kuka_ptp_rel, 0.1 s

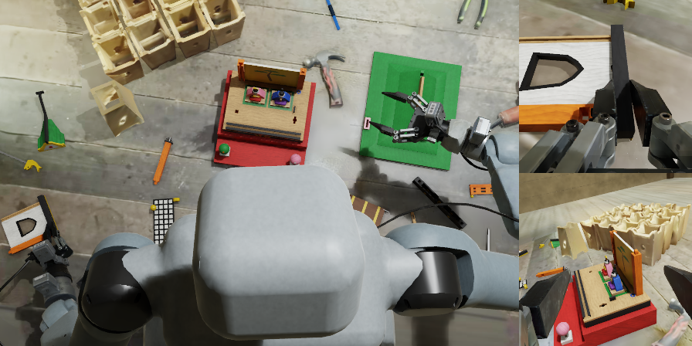R joints -75 32 11 75 54 28 -64, 369 -271 297, 43 88 -19, 89 -45 -9, 80. L joints 98 -66 -41 -48 -47 -34 22, 144 585 26, 82 31 -49, 38 -93 4, 14. Camera 13 18 1544, 17 -1 -99, -3 -100 0

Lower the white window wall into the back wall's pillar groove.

R: GRIP(80.2)
L: PTP_REL {A1 1.82, A2 -0.01, A3 -0.34, A4 -3.20, A5 -0.20, A6 1.38, A7 -1.40}
L: GRIP(0.0)
